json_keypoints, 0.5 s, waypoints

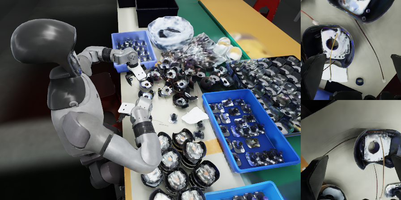R 187 -26 76, -7 22 -97, 61 78 14, 81. L 256 232 72, 13 -6 -99, -98 -16 -12, 81. Camera 105 -407 697, 21 61 -77, 94 -33 0
{"right": {"points": [194.4, -52.7, 192.5, 155.9, -65.7, 68.7, 217.3, 13.7, 82.8]}, "left": {"points": [240.3, 238.4, 191.0, 206.2, 223.7, 66.1, 305.6, 239.7, 78.2]}}

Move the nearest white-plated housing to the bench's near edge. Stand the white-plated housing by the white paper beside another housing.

{"right": {"points": [194.4, -52.8, 192.4, 155.8, -65.9, 68.7, 217.2, 13.6, 82.7]}, "left": {"points": [242.4, 240.2, 195.4, 210.7, 229.1, 69.5, 310.0, 244.0, 84.0]}}
